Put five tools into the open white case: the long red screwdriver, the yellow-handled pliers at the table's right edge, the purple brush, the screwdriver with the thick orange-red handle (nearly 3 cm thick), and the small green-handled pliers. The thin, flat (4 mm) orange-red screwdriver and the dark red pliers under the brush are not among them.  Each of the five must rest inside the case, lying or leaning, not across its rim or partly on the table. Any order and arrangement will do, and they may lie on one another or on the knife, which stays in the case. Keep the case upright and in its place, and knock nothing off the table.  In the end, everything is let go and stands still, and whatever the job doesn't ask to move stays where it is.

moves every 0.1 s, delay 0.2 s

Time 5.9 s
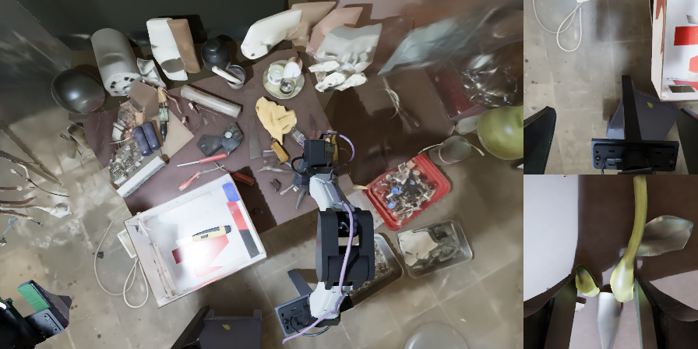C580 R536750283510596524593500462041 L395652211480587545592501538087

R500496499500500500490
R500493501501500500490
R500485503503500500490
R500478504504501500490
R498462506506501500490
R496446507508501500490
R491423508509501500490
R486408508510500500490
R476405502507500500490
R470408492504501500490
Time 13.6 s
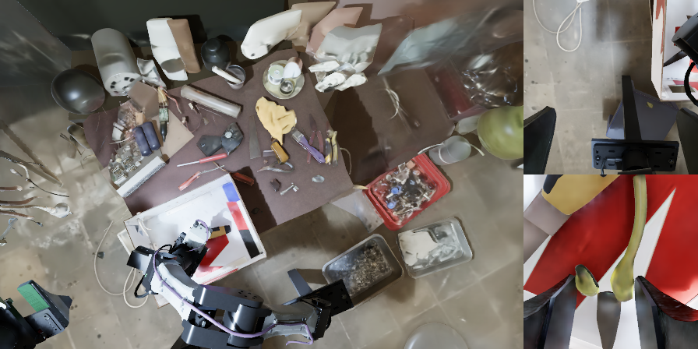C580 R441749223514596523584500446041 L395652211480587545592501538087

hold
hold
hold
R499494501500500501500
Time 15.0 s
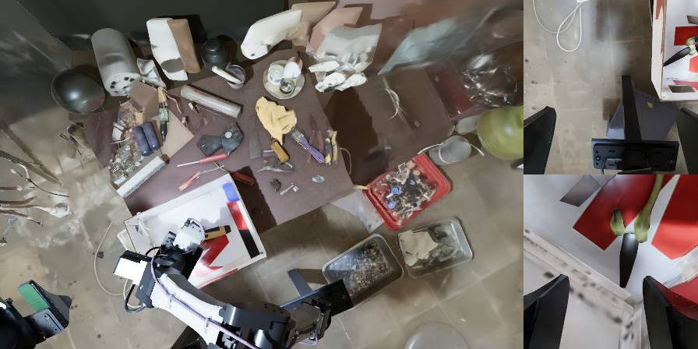C580 R438727225501596529587513453052 L395652211480587545592501538087

R544457550524466499500
R544472555525463500500
R537479559526461504500
R530483560526458507500
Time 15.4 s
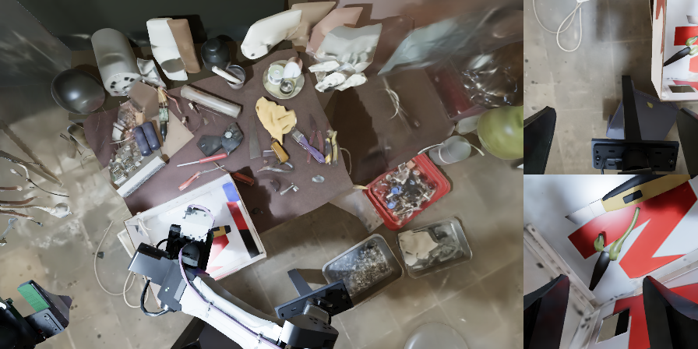C580 R453709236490590542597518484052 L395652211480587545592501538087

R525483559525455510500
R520481559524453512500
R518479559524451514500
R518479558523450515500
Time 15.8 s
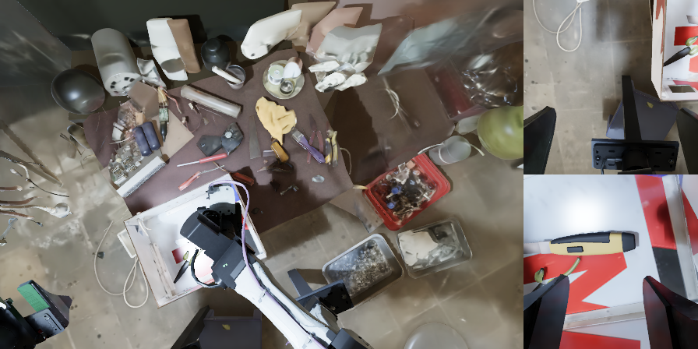C580 R471709251476584548597518517052 L395652211480587545592501538087

R519480556522449515500
R517492552519450515500
R515506550516451514500
R504523540514455515500
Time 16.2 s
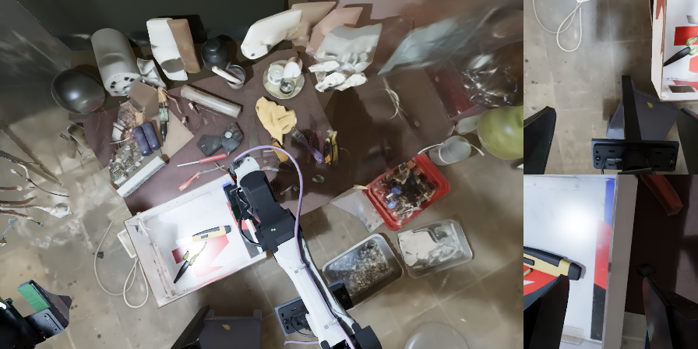C580 R486708268452577542583525550052 L395652211480587545592501538087

R497535527512459515500
R487540511510467513500
R481538505510474512500
R481525505512482510500
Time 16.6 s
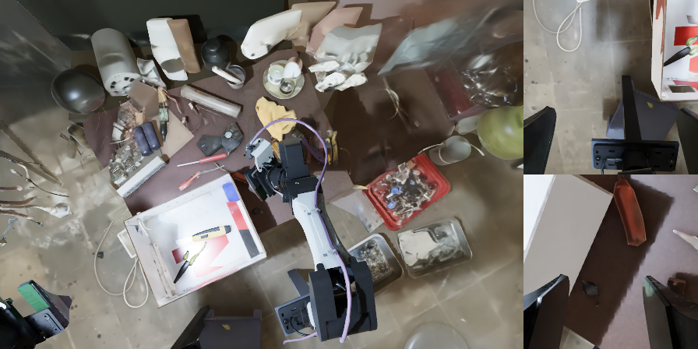C580 R493722279433571522558532575052 L395652211480587545592501538087

R482516509513488509500
R485506510512492508500
R487502507510494507500
R490500505508495506500
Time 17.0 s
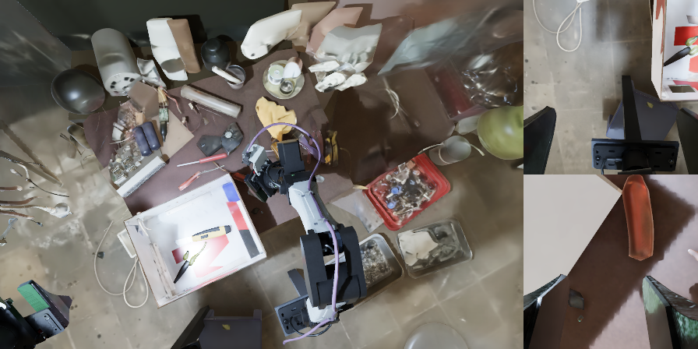C580 R491732278427567513546534582052 L395652211480587545592501538087

R491499503507496505500
R492499502506496505500
R492500501506496505500
R493499502505496504500
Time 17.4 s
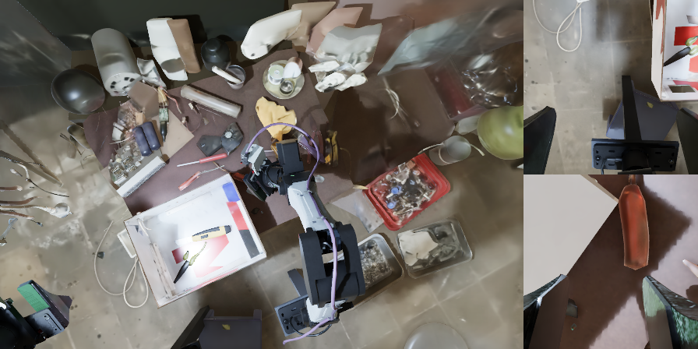C580 R490733280426566514544531584052 L395652211480587545592501538087

R495498504504497503500
R497498504503498502500
R499499502
hold
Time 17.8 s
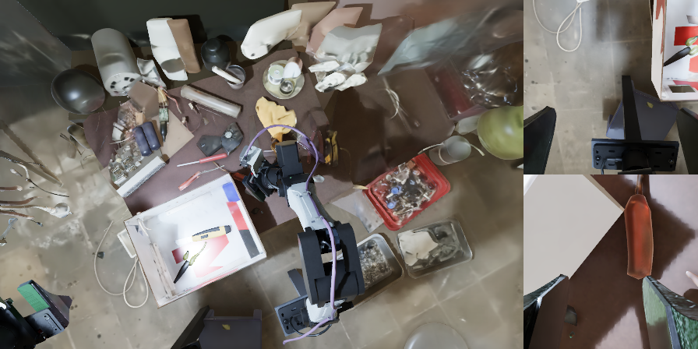C580 R488733280423562514540530587052 L395652211480587545592501538087

hold
hold
hold
R498505505502502500488
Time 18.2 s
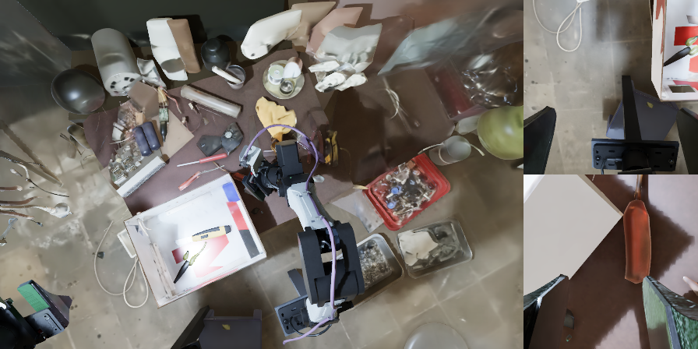C580 R488732280422561515539529587052 L395652211480587545592501538087

R495510510504502501488
R493519514505504501492
R492526515504505501500
R494528512502506500500
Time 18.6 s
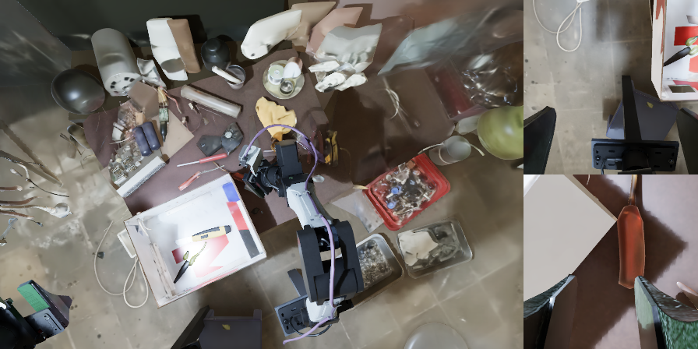C580 R487734282422560516539526588041 L395652211480587545592501538087

R497526511502506499500
R500521509502506499500
R502517508502505499500
R502513507502505499500
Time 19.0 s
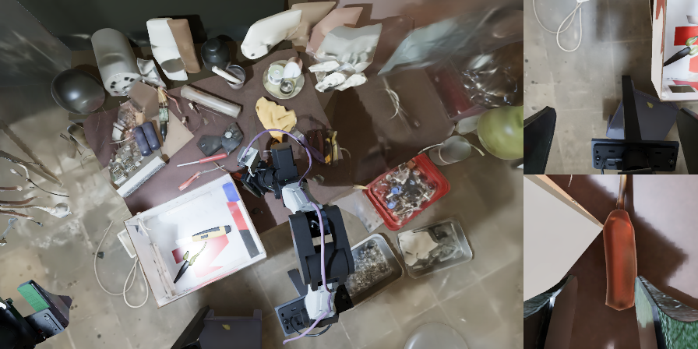C580 R485743283421559519540526588041 L395652211480587545592501538087

R502511506501504498500
R503507505501504498500
R503505504500504498500
R503503504500504498500
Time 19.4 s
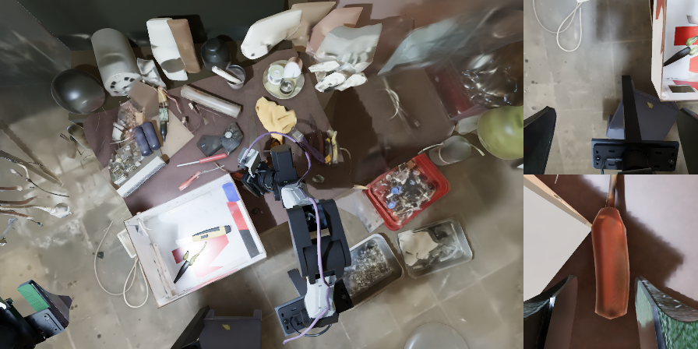C580 R484747284421558520541524588041 L395652211480587545592501538087

R503503502499504498500
R503504502499504498500
R503504501499503498500
R503503501499503498500
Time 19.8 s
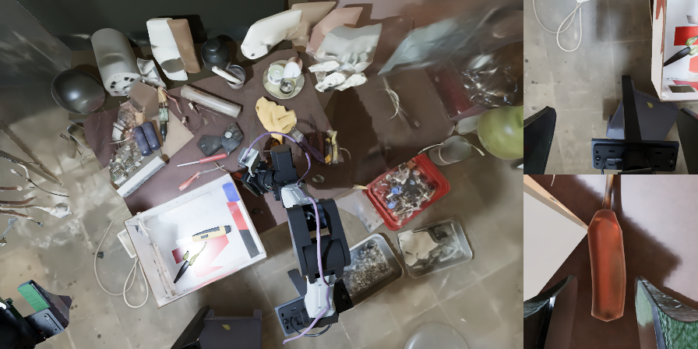C580 R484747285421558521541523588041 L395652211480587545592501538087

R502503501
R501502500
R501502500
R501502499
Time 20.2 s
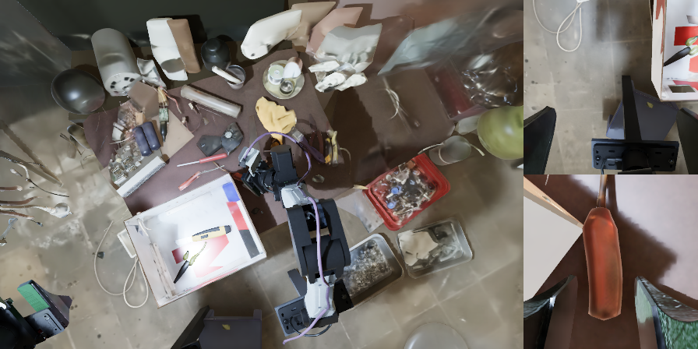C580 R485747285422559523543524587041 L395652211480587545592501538087

R501502499
R501502499
R501502499
R501502499
R501502499
R501502499
R501502499500500499460
R501502499500500499460
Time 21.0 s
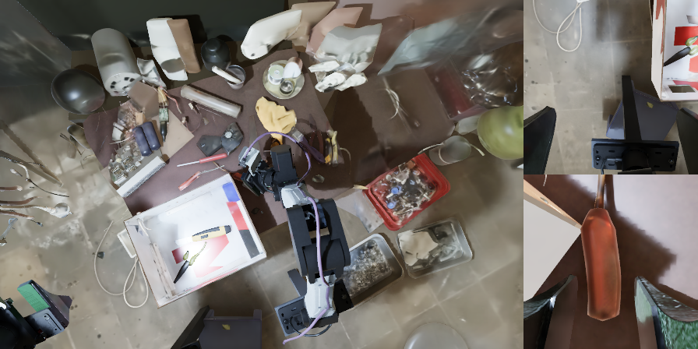C580 R485747286423559523544523587041 L395652211480587545592501538087

R500500498500499500477
R500500498499499500476
R500500498499499500476
hold
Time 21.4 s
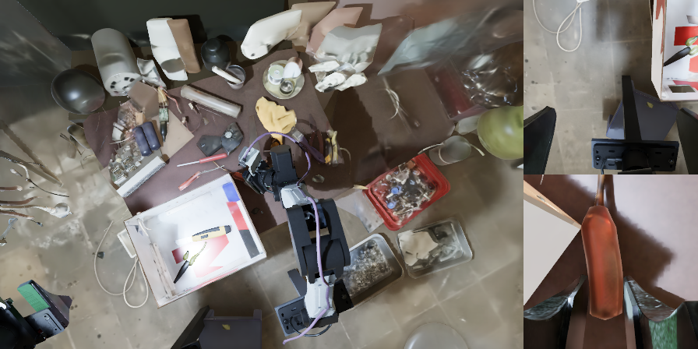C580 R485747286423560524545523586025 L395652211480587545592501538087

hold
R499496500500499500490
R499492500501499501490
R498483503503500501490
R497473505505499502490
R495453510506500502490
R494433515508500503490
R491409520509499504490
R489393525508498505490
R482390516506497505490
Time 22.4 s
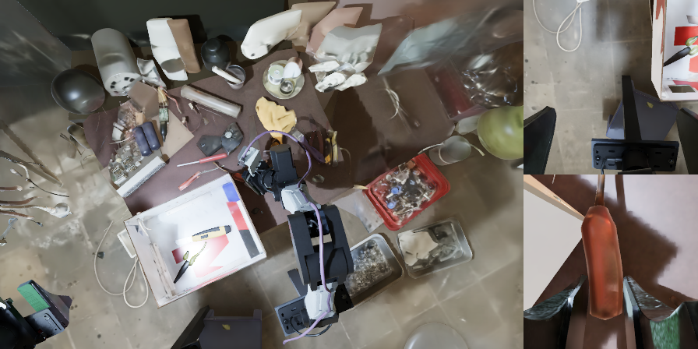C580 R485742285425561523545524586025 L395652211480587545592501538087

R478395499503497504490
R477421480500496503490
R479441474498497503490
R488460484499500503490
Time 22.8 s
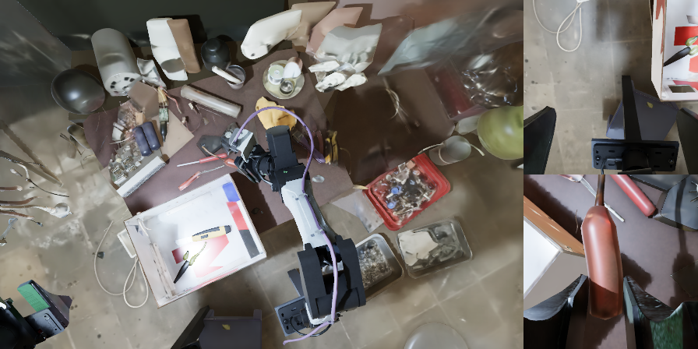C580 R481715289423559524543519588025 L395652211480587545592501538087

R495468496501501504490
R497470504504502504490
R497469506505502505490
R496468508506501505490
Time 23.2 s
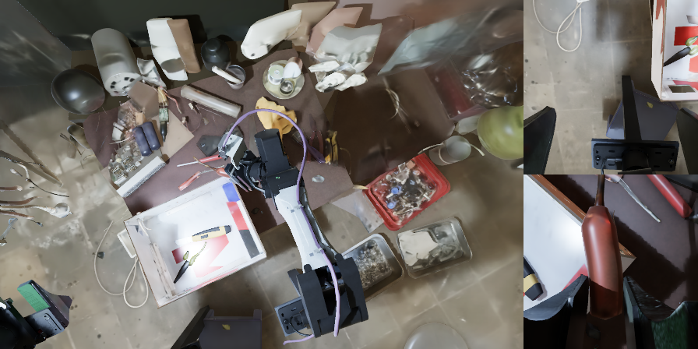C580 R477710282424562518541524588025 L395652211480587545592501538087

R496467508507501506490
R496469508507501505490
R495474508506500505490
R496484506504499504490
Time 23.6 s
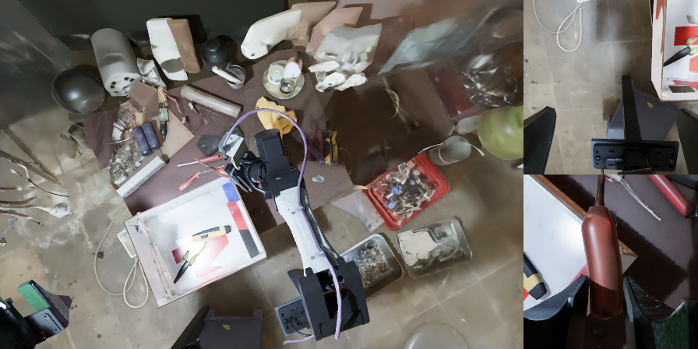C580 R477708282424561520542524588025 L395652211480587545592501538087

R497495503502499502490
R498501500
R498502500
R499502501
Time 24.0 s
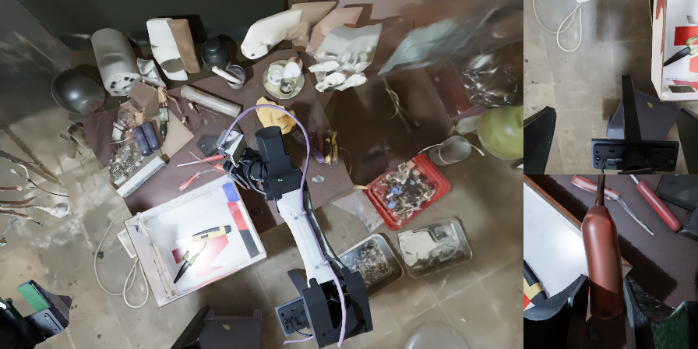C580 R476702284422558522541521589025 L395652211480587545592501538087

R500502501
R500502500
R500503500
R500503499
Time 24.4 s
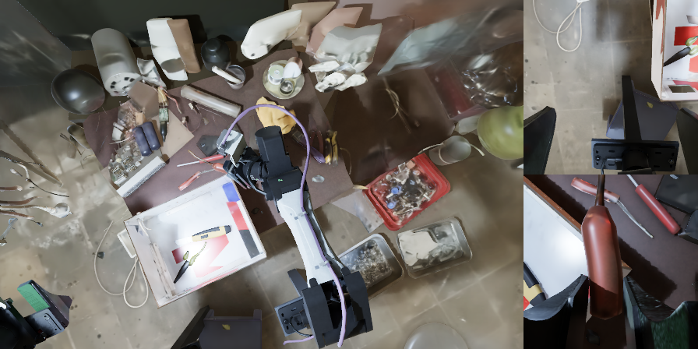C580 R476702284421557523541521589025 L395652211480587545592501538087

R501503499
R501503499
R501503499
R497504489
R493505480
R487505461499494499490
R480500447501488499490
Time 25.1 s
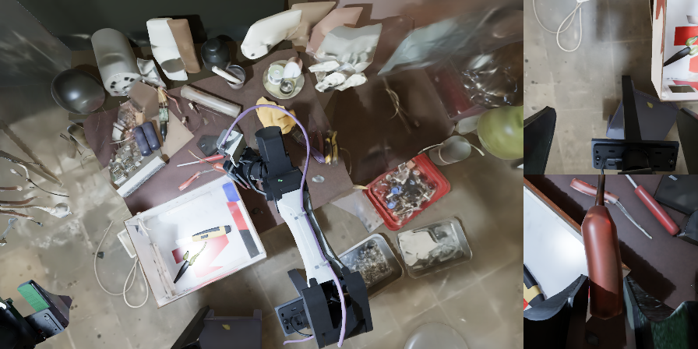C580 R476703283421557522541521589025 L395652211480587545592501538087

R477497440504478499490
R477500436505471498490
R480508435505464497490
R483518431503460496490
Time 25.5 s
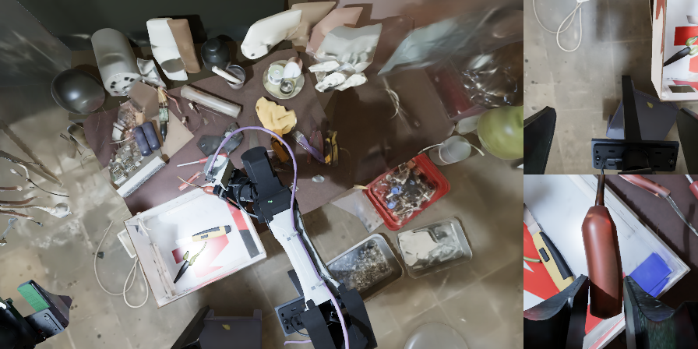C580 R469703268419558511528521594025 L395652211480587545592501538087

R487527431502457495490
R489534434502455495490
R490545440502455495490
R491549446502455496490
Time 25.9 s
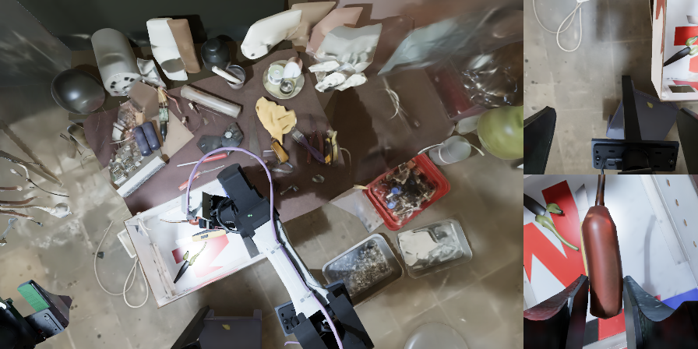C580 R461706249421560484489513599025 L395652211480587545592501538087

R493552453502458498490
R494554458502460499490
R497553464501467499490
R499551468500473499490
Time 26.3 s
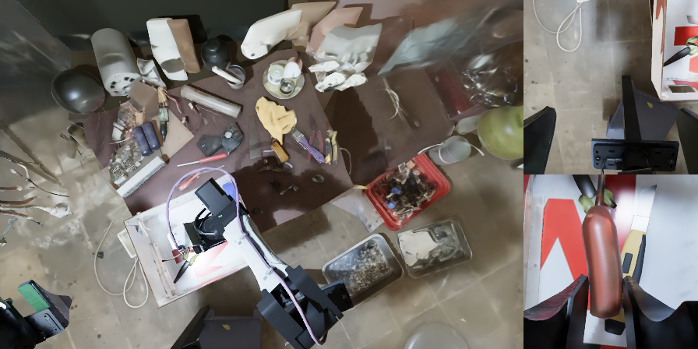C580 R455722235437564455449510585025 L395652211480587545592501538087

R502544475499482499490
R502539482499489499490
R502531490499494499490
R505528492498496498490
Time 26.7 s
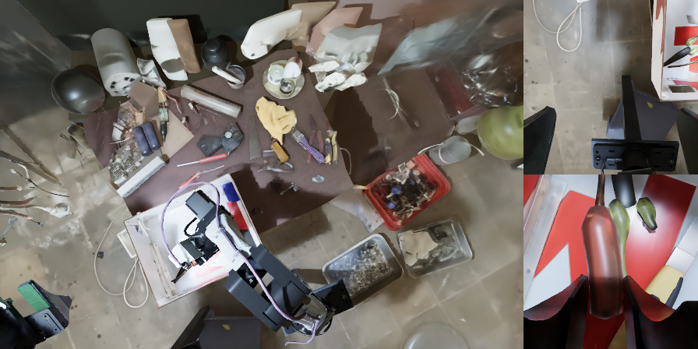C580 R453737227450564442429508570025 L395652211480587545592501538087

R508522490497497496490
R510517489496498495490
R511512488496498495490
R512511488495498495490
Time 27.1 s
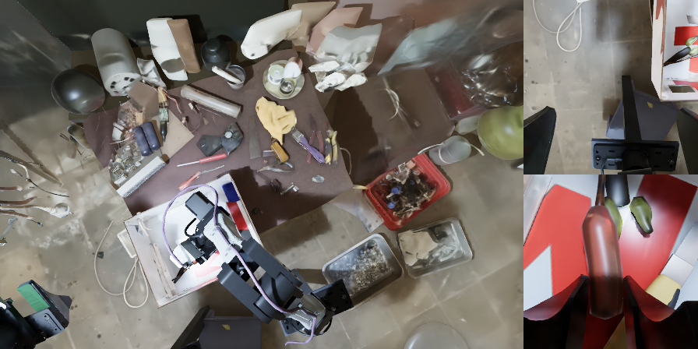C580 R451742227450564442427504568025 L395652211480587545592501538087

R513511487495498494490
R513511486495498494490
R513509487495498494490
R511506489495499495490
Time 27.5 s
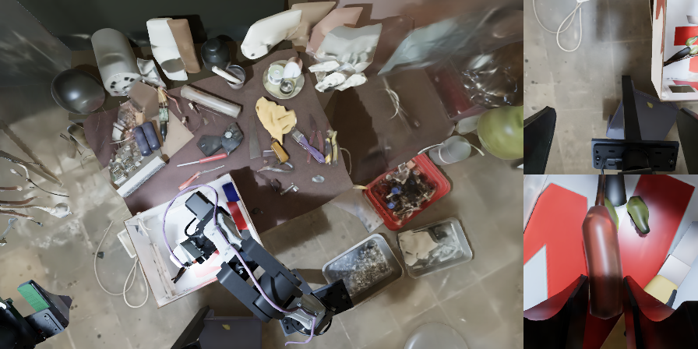C580 R451743227450564442427503568025 L395652211480587545592501538087

R508503492496499496490
R506501495498500497490
R505501496498500497490
R503500497
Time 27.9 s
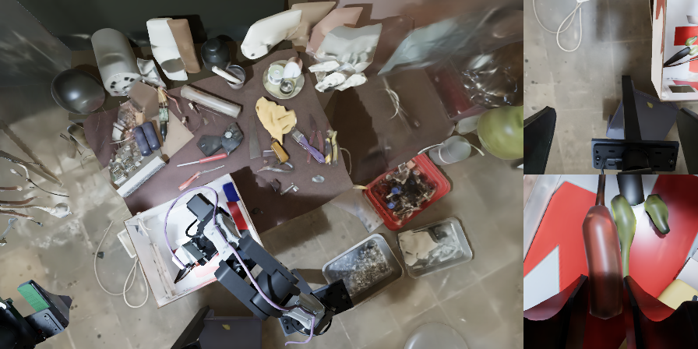C580 R453745225452564440426507567025 L395652211480587545592501538087

hold
hold
R498500502
R499500503
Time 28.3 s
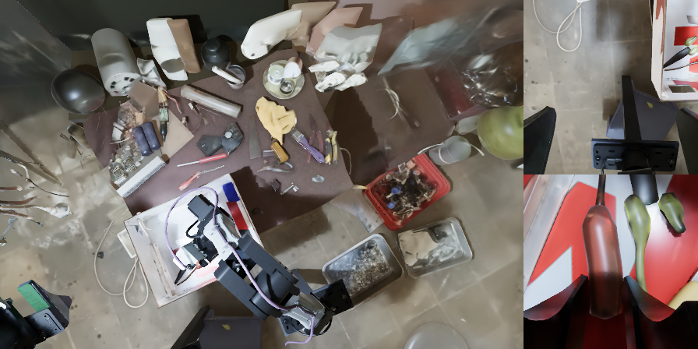C580 R454745224454564438426511566025 L395652211480587545592501538087

R499500502
R499500502
R499500502
R499500502
R499500502
R499500502
R499500502501500501514
R499500502501500501512
R499500502501500501511
R499500502
R499500502
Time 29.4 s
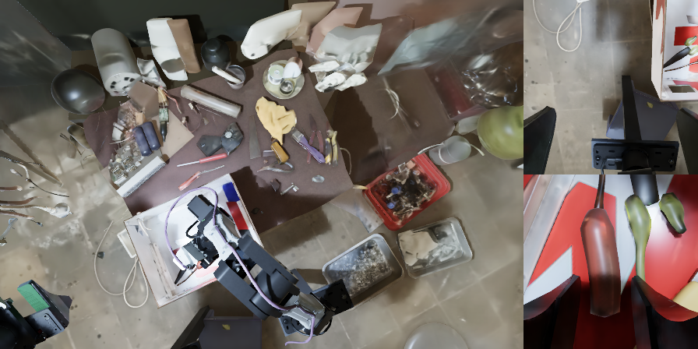C580 R454745224454564438426511566036 L395652211480587545592501538087

hold
R498495501
R498490501501500502500
R496480503503500503500
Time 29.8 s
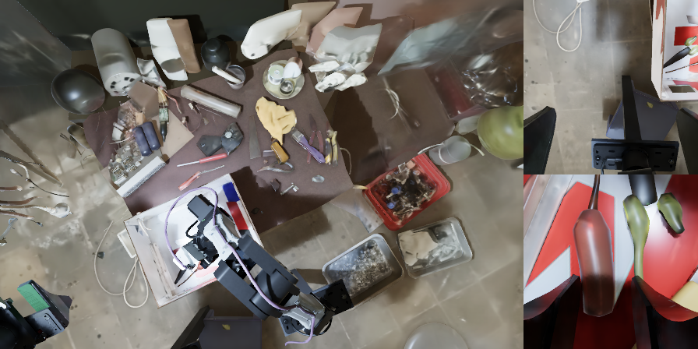C580 R454745224454564439426510566036 L395652211480587545592501538087

R494470504504500504500
R492448506505502505500
R491431507506503505500
R493419514506506502500
R493414521506509498500
R493420536506513495500
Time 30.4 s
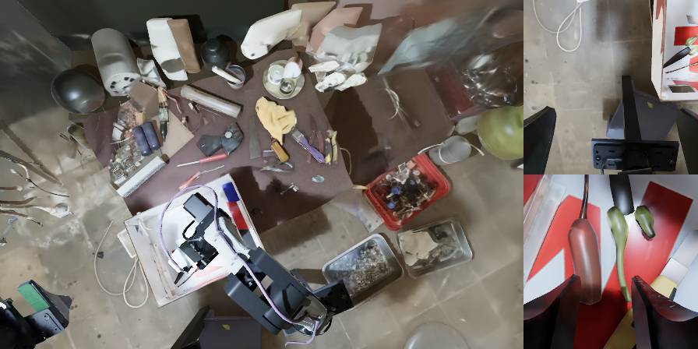C580 R451733226449565443426502568036 L395652211480587545592501538087

R497427546506516493500
R503445559506518490500
R506458568507520488500
R506478573506521487500
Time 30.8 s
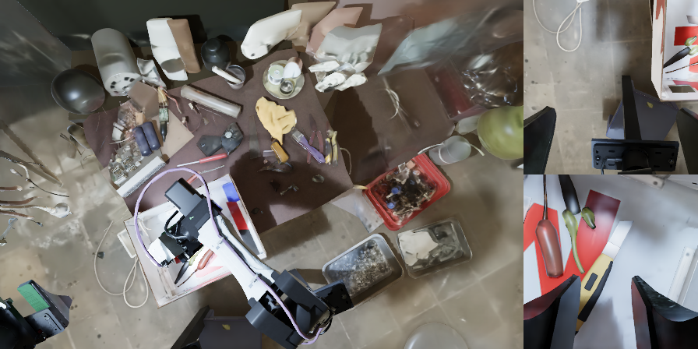C580 R445709239443569455434494575036 L395652211480587545592501538087

R507498574505521485500
R508512574504521484500
R508515577505521484500
R507524574506520485500
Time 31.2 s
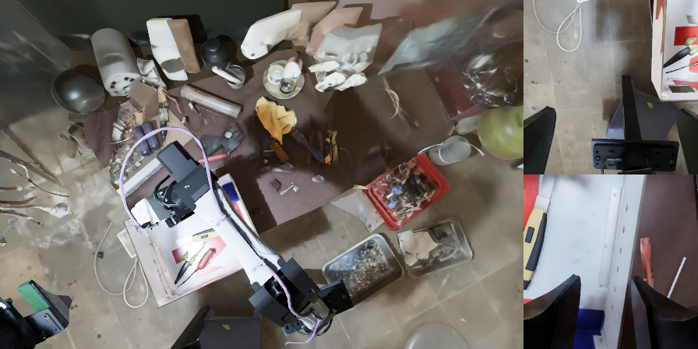C580 R444700264441576474449490585036 L395652211480587545592501538087

R508534571506520486500
R511550558504518486500
R511560551504516487500
R511560538503513490500
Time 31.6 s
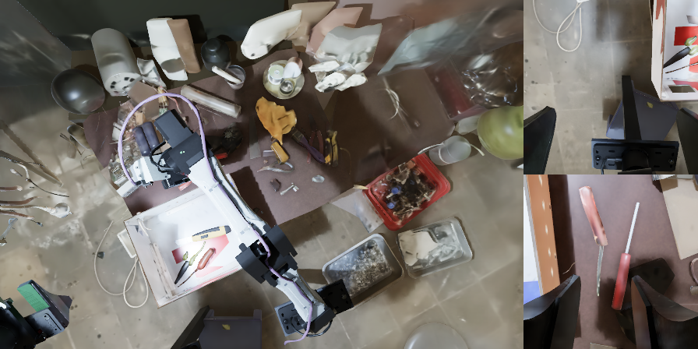C580 R443709288447584490464488593036 L395652211480587545592501538087

R507554532505510493500
R503538527506507497500
R501530524506505500500
R501521518505504500500
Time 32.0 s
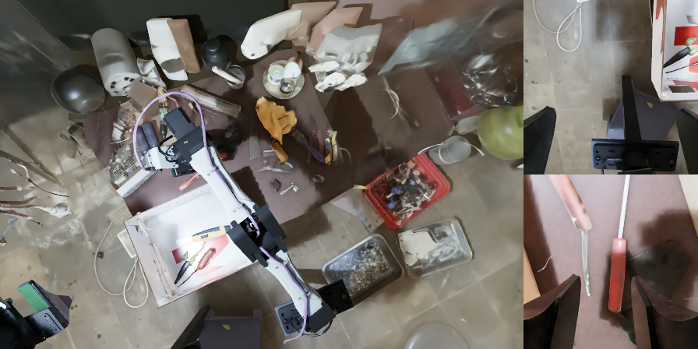C580 R447728296456590494473493596036 L395652211480587545592501538087

R502515514503504500500
R502509511503503500500
R501507510502503500500
R502507509502503499500
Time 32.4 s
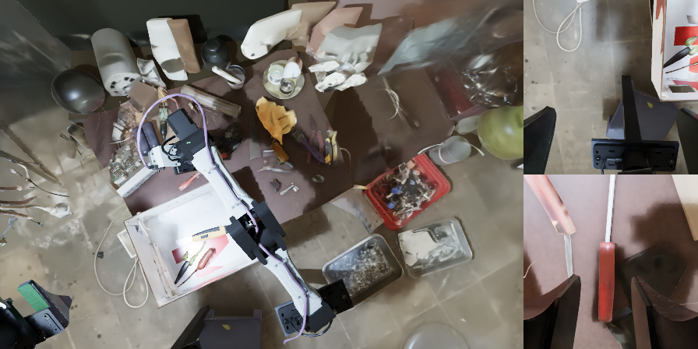C580 R446733298456590497474490596036 L395652211480587545592501538087

R503506509502503499500
R502504508
R501501506
R500499505
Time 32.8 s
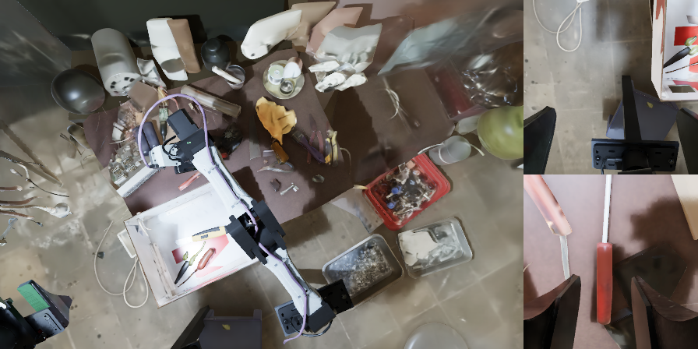C580 R447734300456590499476489596036 L395652211480587545592501538087

R499498502
R499498501
R499498500
R499498500
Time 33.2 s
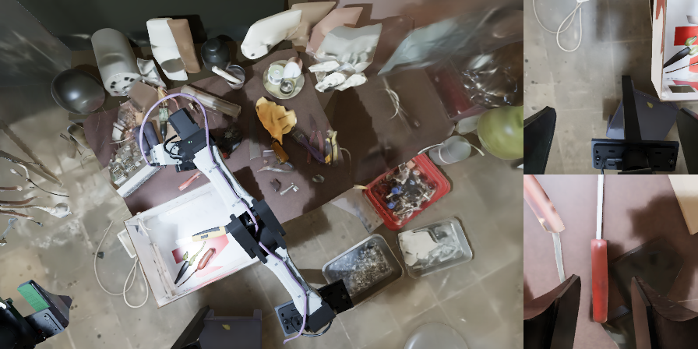C580 R447735301457590500477488597036 L395652211480587545592501538087

R499498500
R499498500
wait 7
R500507499
R501514499498500499500
R501523499
R501532500497499498500
R501532500497499499500
R501530500
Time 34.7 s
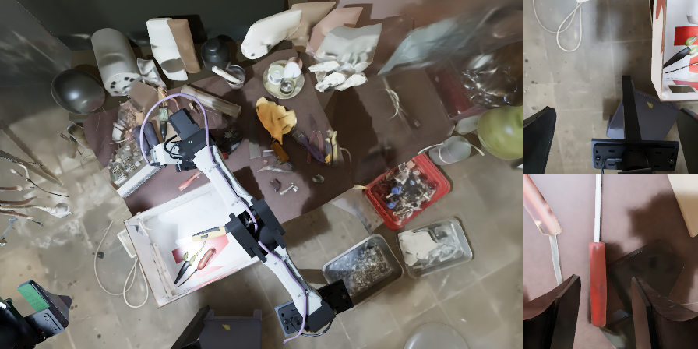C580 R447737301457590500477489597036 L395652211480587545592501538087

R500522500
R499517502
R501517500499500500500
R503519497
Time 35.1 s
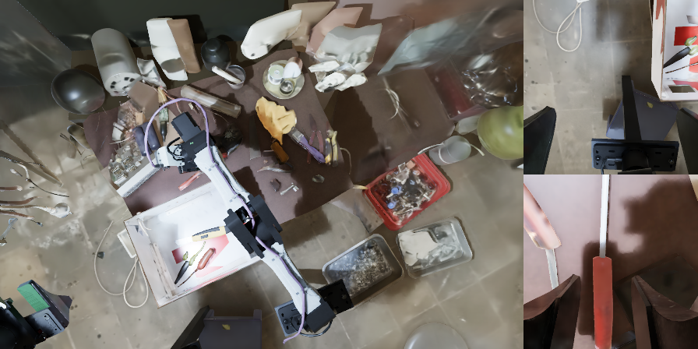C580 R447745301458591499477491597036 L395652211480587545592501538087

R504517496
R503511497
R502506499
R501505499
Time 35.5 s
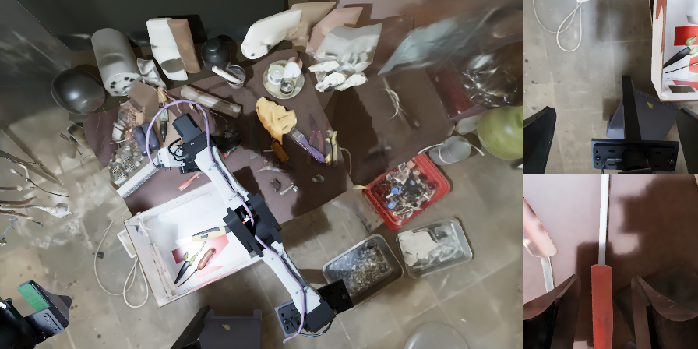C580 R447748301458591498477491597036 L395652211480587545592501538087

R502505499
R502505499
R502505498
R502505498
R502505497
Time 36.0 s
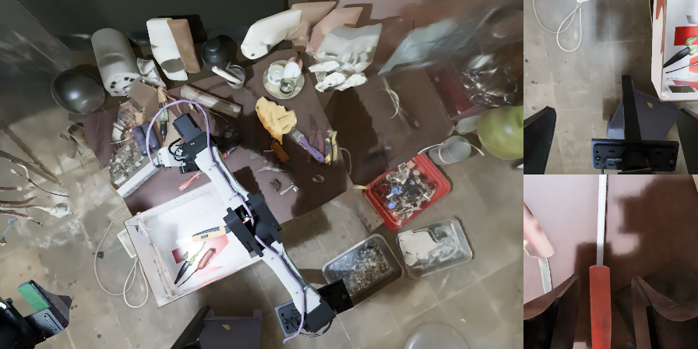C580 R447748302458591499477491597036 L395652211480587545592501538087

R500503497
R500502498
hold
hold
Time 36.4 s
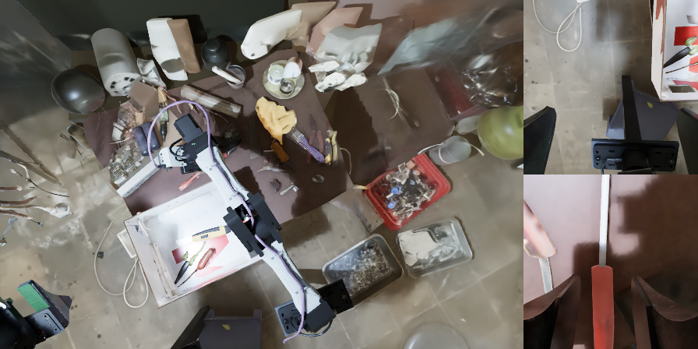C580 R447749301458591498477492597036 L395652211480587545592501538087

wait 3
R499499499500499500464
R499499499500499500464
R500499500500499500481
R499499500500499500487
